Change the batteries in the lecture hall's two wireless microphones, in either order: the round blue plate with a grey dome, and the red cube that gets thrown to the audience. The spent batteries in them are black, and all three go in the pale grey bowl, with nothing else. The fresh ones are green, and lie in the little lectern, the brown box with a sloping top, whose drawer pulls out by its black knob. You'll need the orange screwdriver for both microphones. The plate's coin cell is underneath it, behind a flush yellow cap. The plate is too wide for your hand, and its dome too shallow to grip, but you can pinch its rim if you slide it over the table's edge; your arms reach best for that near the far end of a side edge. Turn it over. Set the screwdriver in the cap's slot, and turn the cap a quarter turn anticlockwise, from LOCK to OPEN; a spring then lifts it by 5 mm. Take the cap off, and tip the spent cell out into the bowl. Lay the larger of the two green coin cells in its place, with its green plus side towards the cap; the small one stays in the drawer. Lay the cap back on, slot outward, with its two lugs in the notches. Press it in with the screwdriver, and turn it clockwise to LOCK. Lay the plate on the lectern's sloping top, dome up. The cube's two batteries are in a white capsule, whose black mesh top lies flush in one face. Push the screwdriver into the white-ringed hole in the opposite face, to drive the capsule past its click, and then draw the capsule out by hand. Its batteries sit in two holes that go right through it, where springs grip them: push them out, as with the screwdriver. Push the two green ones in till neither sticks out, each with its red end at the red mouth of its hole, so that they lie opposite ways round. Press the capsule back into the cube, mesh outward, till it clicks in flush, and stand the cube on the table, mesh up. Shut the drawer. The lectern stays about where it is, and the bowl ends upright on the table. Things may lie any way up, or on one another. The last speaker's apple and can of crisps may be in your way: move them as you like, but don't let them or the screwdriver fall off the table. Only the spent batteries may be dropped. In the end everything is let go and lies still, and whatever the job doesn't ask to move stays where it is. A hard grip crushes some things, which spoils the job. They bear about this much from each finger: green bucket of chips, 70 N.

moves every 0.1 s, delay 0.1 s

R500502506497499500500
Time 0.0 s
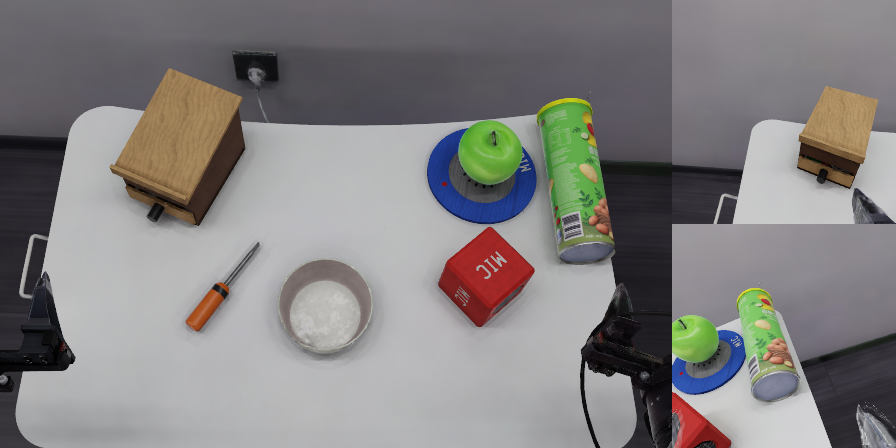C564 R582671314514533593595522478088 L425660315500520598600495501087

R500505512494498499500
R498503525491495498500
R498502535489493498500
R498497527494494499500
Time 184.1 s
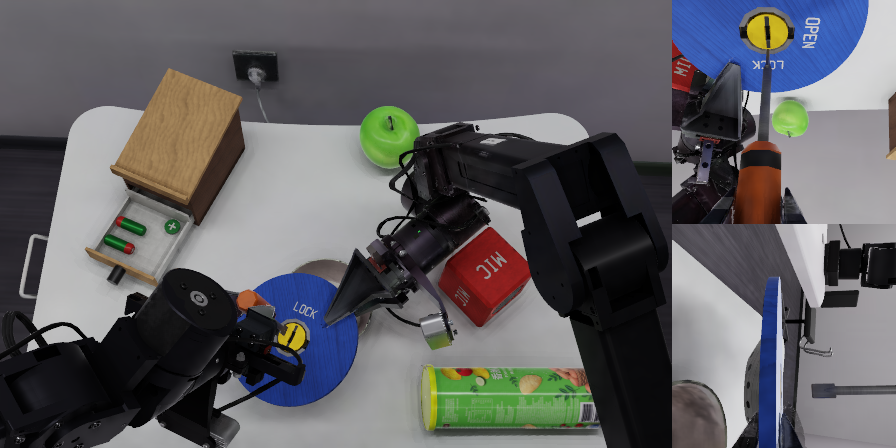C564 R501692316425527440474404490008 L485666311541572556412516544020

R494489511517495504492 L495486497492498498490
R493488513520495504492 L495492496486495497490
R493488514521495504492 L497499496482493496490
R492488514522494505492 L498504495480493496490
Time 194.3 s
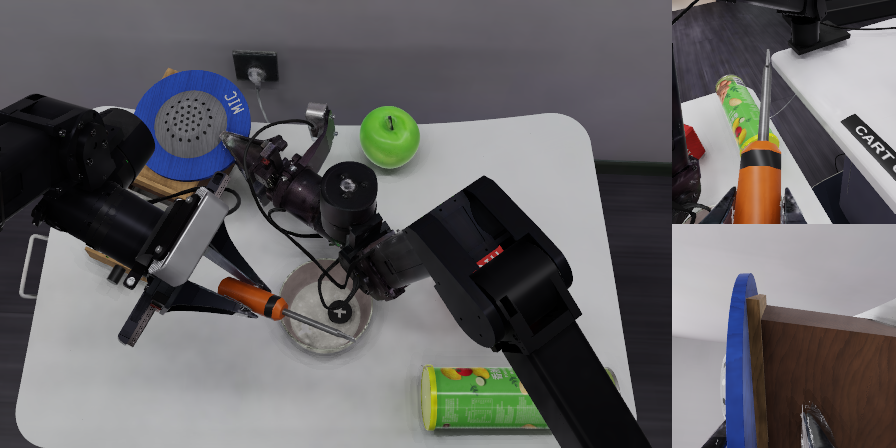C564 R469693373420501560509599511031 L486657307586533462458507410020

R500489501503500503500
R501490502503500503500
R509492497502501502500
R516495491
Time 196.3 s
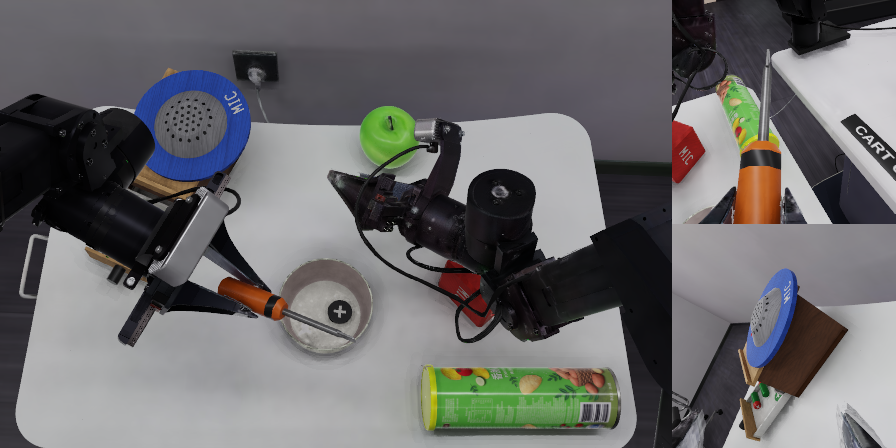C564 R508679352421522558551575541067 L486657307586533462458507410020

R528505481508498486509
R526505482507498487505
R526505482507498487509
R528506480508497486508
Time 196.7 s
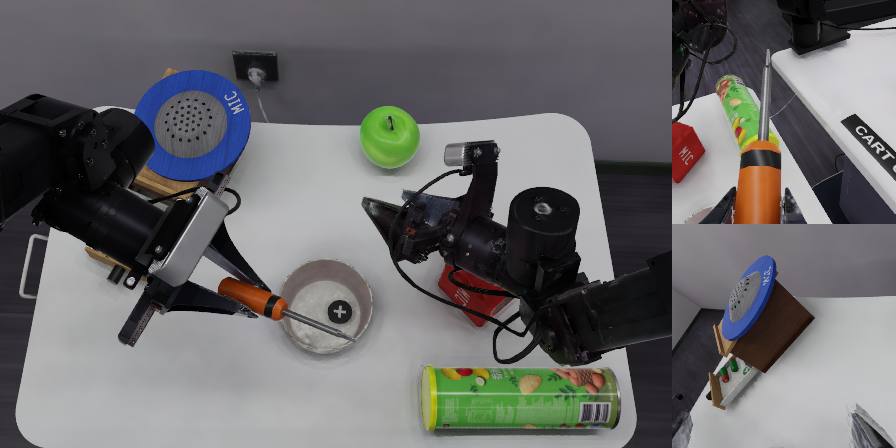C564 R517680346424529558560564547077 L486657307586533462458507410020

R526506482507497487505
R527507483507498487505
R529508482507498485500
R525507484506497487500
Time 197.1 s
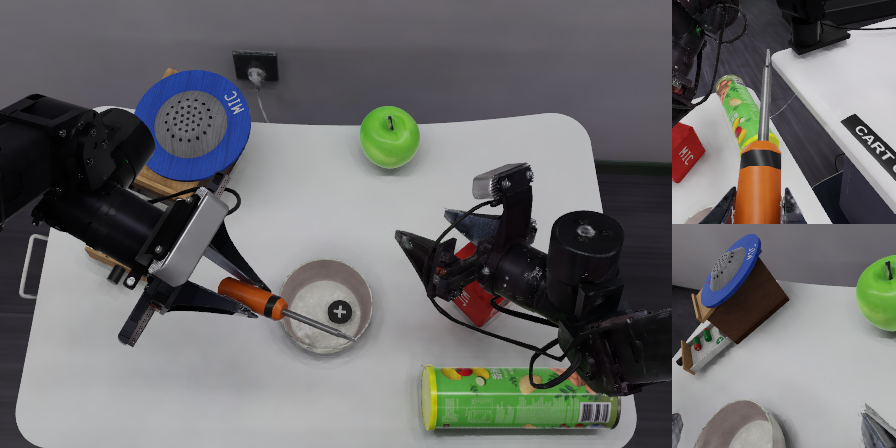C564 R528682339428535560569549554086 L486657307586533462458507410020

R526508486507497487500
R530509484507497486500
R525508486506498488500
R524508486506497487500
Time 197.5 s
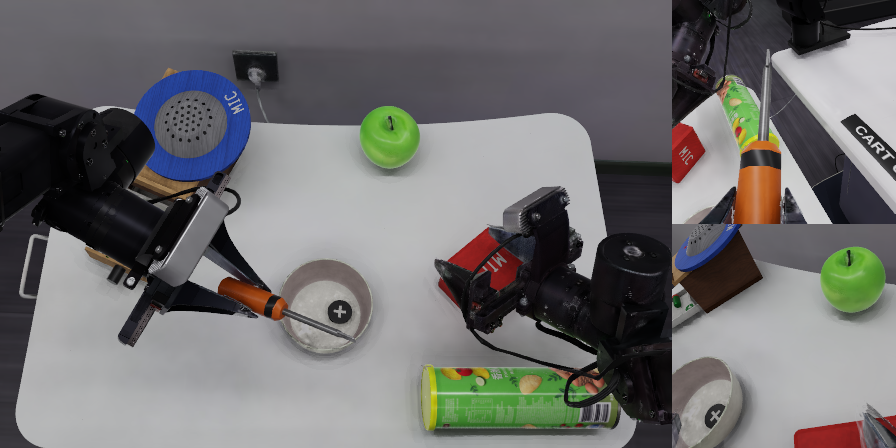C564 R539684334433541562574532559087 L486657307586533462458507410020

R526508485506497487500
R525508486506497488500
R513506490503497493500
R509506493502497494500
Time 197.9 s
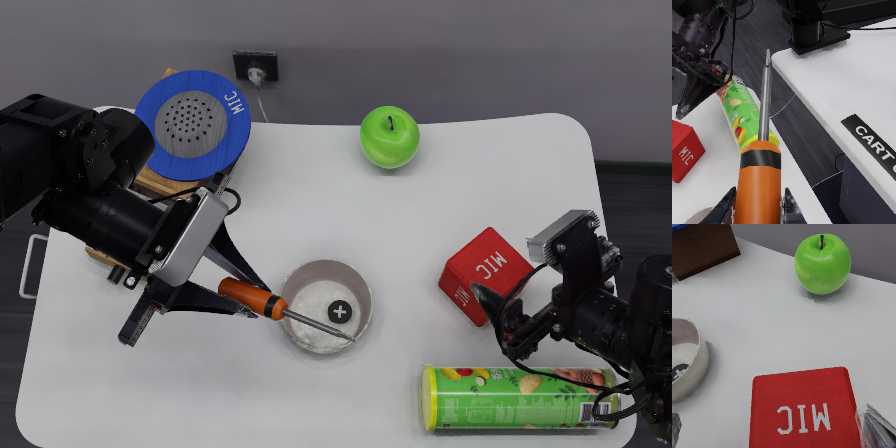C564 R549687329439546564577515563087 L486657307586533462458507410020

R510508494503498494500
R511509493503499493500
R509507494502498494500
R508505497502498495500
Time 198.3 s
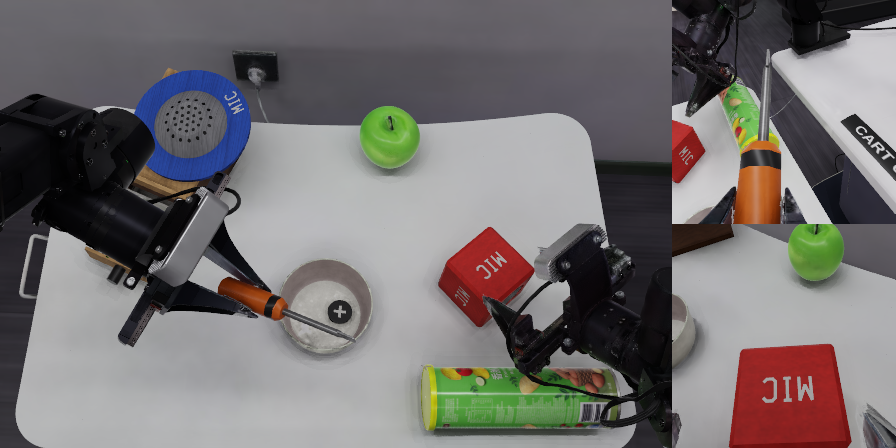C564 R552689327441548565576507564087 L486657307586533462458507410020

R504504497
R500505498
R498507499
R498507501501499500500
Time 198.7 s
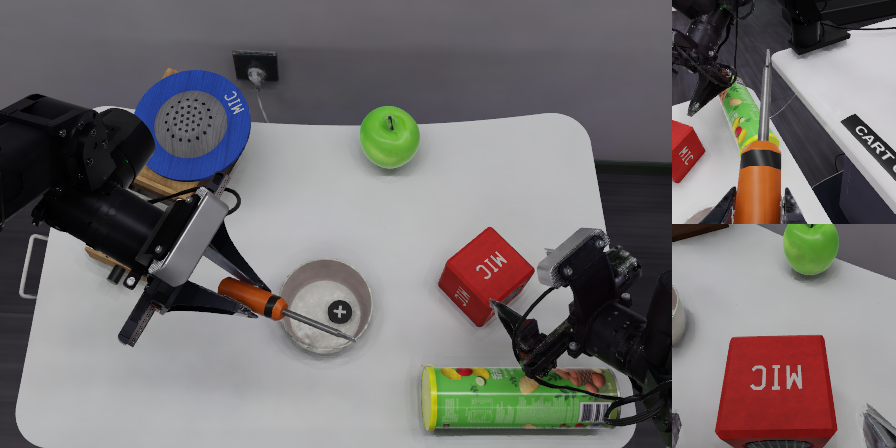C564 R554691327442549565576504565087 L486657307586533462458507410020

R498507503
R498504502
hold
hold
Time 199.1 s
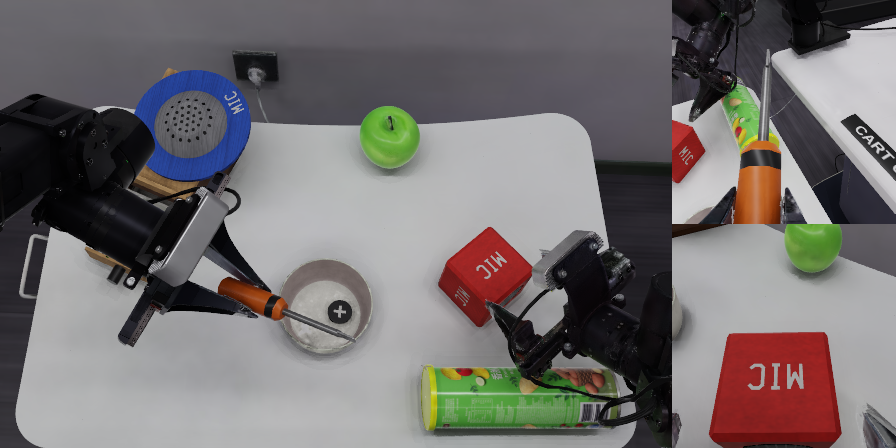C564 R553693328441548565575503566087 L486657307586533462458507410020

hold
hold
R499504501499500499500
R497506502
R493514508499500498500
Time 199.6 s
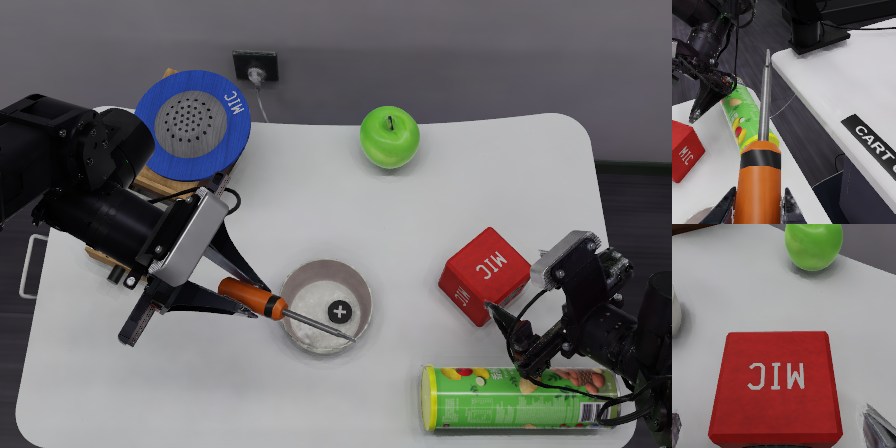C564 R553694328442549565575503566087 L486657307586533462458507410020

R490521513499499498500
R490522515
R491517514
R493513512
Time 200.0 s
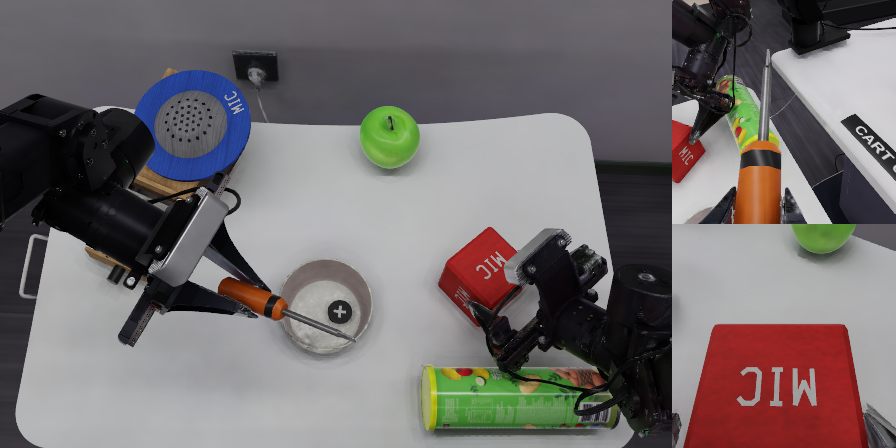C564 R549702332442552563574503567087 L486657307586533462458507410020

R495509508
R496507506
R496506505
R497506505
